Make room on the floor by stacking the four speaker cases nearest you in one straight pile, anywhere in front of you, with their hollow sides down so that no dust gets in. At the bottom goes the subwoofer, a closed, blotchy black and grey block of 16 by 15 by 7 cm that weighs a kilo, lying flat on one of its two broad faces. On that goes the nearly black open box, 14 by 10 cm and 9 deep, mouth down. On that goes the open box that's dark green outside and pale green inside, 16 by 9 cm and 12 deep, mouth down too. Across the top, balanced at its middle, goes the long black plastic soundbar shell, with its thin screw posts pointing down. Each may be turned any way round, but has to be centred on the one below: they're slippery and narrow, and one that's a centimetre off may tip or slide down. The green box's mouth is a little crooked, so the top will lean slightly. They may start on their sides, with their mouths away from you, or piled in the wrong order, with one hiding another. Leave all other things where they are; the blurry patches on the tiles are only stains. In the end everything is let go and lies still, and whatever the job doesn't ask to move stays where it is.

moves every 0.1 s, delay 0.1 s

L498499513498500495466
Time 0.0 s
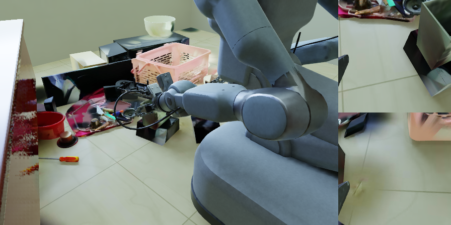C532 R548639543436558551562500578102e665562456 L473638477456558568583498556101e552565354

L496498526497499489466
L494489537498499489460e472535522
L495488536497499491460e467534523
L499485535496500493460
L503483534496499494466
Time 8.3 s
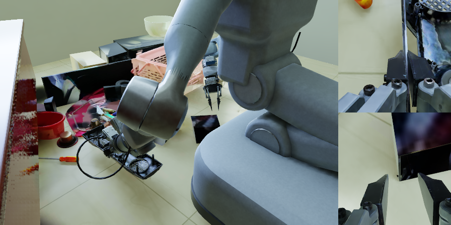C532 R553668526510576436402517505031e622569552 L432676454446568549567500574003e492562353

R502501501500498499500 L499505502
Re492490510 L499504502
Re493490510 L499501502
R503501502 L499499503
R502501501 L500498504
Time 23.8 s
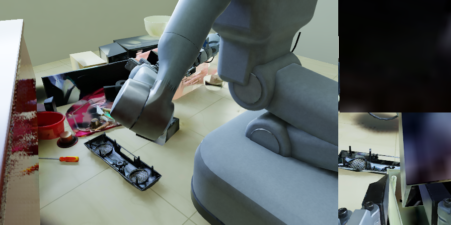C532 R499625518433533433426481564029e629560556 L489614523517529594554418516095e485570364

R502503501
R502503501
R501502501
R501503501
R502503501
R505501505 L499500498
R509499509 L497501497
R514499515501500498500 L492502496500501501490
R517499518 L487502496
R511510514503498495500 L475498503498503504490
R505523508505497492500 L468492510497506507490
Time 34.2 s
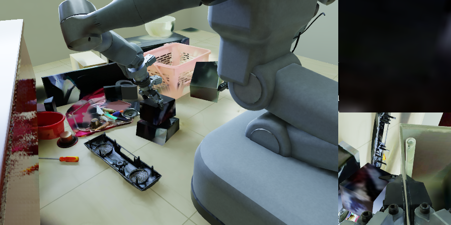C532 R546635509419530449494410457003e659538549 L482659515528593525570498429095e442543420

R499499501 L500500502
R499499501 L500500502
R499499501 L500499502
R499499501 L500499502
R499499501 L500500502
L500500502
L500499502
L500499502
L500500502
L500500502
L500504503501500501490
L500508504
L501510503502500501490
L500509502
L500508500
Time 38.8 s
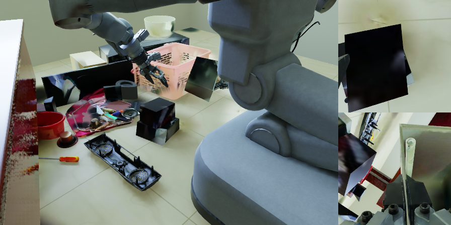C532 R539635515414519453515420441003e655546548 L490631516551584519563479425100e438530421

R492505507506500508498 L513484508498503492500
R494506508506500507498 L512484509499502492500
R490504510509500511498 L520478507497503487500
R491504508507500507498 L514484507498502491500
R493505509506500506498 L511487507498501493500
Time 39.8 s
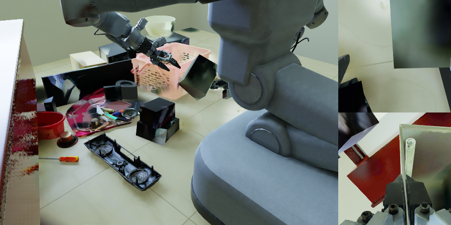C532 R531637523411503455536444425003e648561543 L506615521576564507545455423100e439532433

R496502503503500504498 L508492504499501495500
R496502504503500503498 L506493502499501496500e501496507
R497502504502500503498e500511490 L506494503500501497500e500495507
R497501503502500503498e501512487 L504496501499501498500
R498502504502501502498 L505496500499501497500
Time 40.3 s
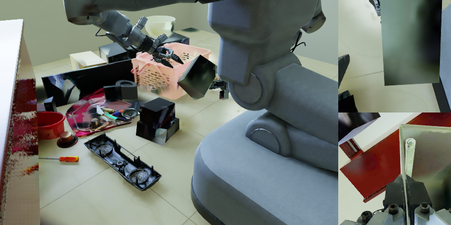C532 R529638524411499454540451423003e646565541 L509611523581559505540451423100e440531437

R498502504502501502498 L505495501499501497500
R498502502 L503497501
R499502500 L502499501
Re501504494
Re501504494
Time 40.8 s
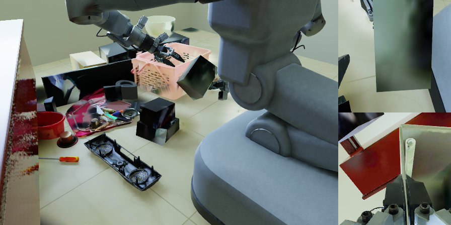C532 R528638525411498455541454421003e646568539 L511609523582557503538449423100e441532438

hold
hold
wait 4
L508509498500500499500
L517518496
L521521495500499499500
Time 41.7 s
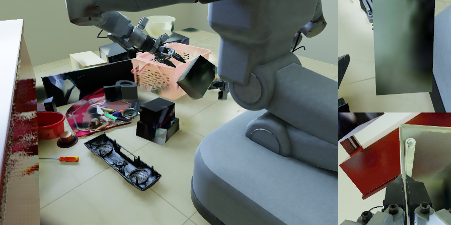C532 R528638525411498455541453422003e646568538 L514612523583556504538449423100e441533438

L520517495
L513511497
L511508498
L510508499
L511507499
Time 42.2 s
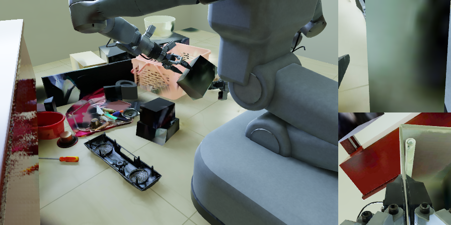C532 R528638525411498455541453422003e646568538 L520618523583555505538449423100e442537439

L509506499
L506504499
L505504498
L506505499
L507505499
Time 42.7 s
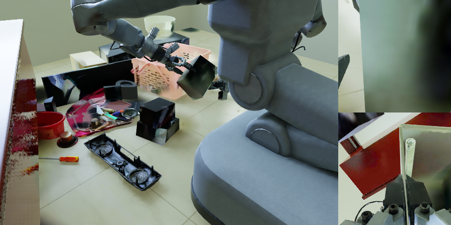C532 R528638525411498455541453422003e646568538 L523620523583555505538449423100e443539440

L506504499
L504504498
L503503498499501500460
L502502498499501500460
L500501499500500500460
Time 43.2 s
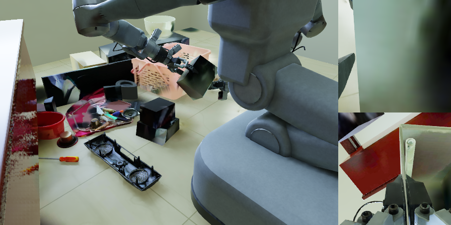C532 R528638525411498455541453422003e646568538 L526621523583555503537448423074e444540441

L499501499500500500460
L499501499500500500460
L499501499500500500460
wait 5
R500500500500500500529
R500500500500500500529
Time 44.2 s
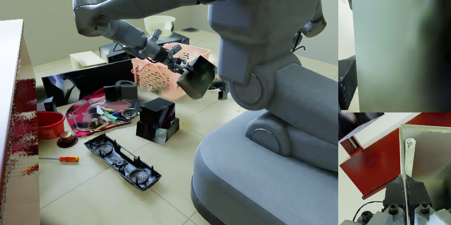C532 R528638525411498455541453422008e646568538 L526621522583555503537448423074e444540441

R500500500500500500522
R500500500500500500506
hold
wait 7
R507500504 L494500498
R514500507 L488500494
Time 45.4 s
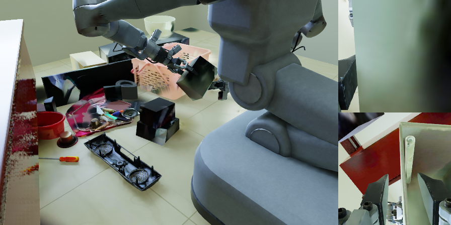C532 R528638525411497455541453422030e647568538 L525621522584555503537448423074e443539440

R518502510 L479500493502501503490
R517503510e507501493 L475499492504503505490
R511503506e505504491 L476496494507507508490
R505503503 L477496496508510511490
L478494498509511511490
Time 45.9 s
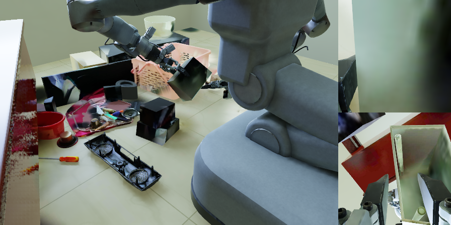C532 R535639528411498455541453422030e649568536 L514620519577564501535459416074e441534438

L477495498510511511490
R501501500 L477497497509511511490
R501502500e501506492 L479497497509511511490
Re501507491 L480497498509511511490
L480499498508511511490
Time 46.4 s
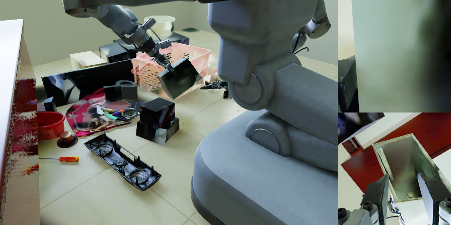C532 R535639528411498455541453422030e649569535 L504619518564577499524479405074e439526438

L480500499508511512490
L481501499508512512490
L483502499507512511490
L483504499506512511490
R500499500e501504493 L484506499506512511490
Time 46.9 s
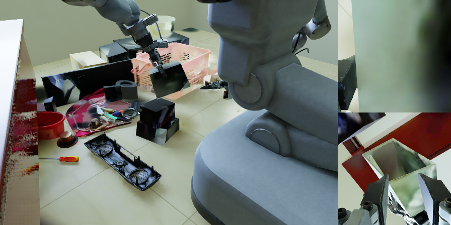C532 R535639528411498455541453421030e650569533 L492620518545590498503496400074e439519438

Re501505492 L486506500506513511490
R499498501 L487507499505513512490
R498497500 L487507500505513512490
R498497499 L488507500505513511490
R498498500 L489507499504512510490e500498501
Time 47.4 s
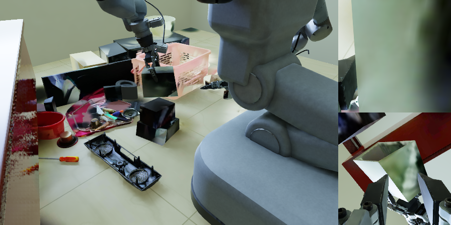C532 R535639528411498455541453422030e650570531 L485623518526597499482504402074e439515440

L493505499503508507490e500501500
L498506499502504503490
Re500504495 L499507500
Re500504494 L498509499500502501490
R499498500 L497509499
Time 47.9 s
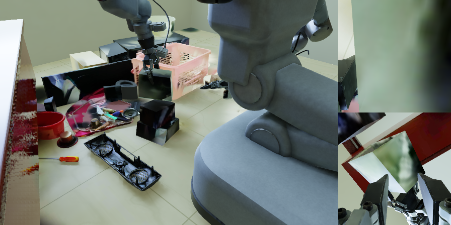C532 R535639528411498455541453421030e650571531 L482626518517598501472506404074e439515441

L498509500501502502490
L498508500
L501505499
L500502500
hold
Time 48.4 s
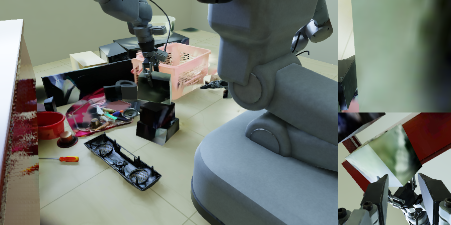C532 R535638528411498455541453422030e650571530 L481629518516599501470506405074e439516441

hold
L501507500
L503512500501501501490
L503512498
L502509498
L501508499
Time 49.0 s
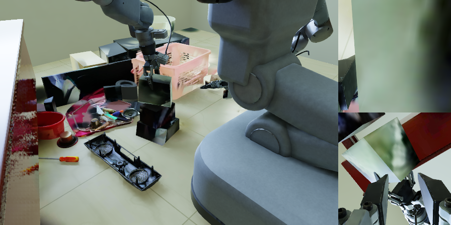C532 R535638528411498455541453422030e650571530 L482633518515599502469507405074e440517442

L500509500
L500508500
L500507500
L499507500
L499505499
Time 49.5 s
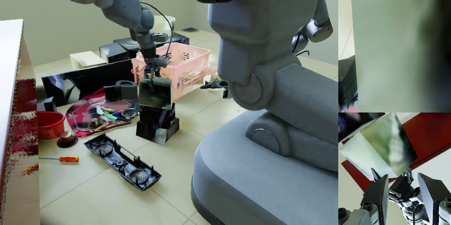C532 R535638528411498455541453422030e650571530 L482636518515599502469507405074e440519443

L500503499
L500502500501500500528
L500502500501500500528
L500501498500500500525
L499501498500500500509
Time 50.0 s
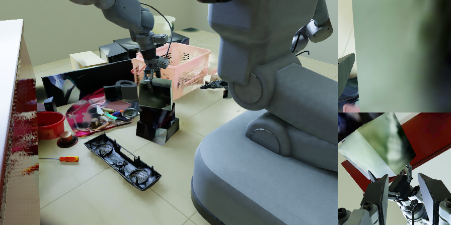C532 R535638528411498455541453422030e650571530 L483637518515599503469508405100e440519443

L499501498
L499501498
L499501499
L499501499
L499501499
L499501499
L499501499
L499501499
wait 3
L498491499
L497481499
L496474501
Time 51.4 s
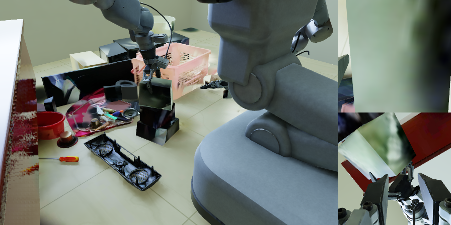C532 R535638528411498455541453422030e650571530 L482635517515599502469507405101e439518442

L497472503
L499470501
L501467500
L497473491501502500487
L493481483502503501487e495495473
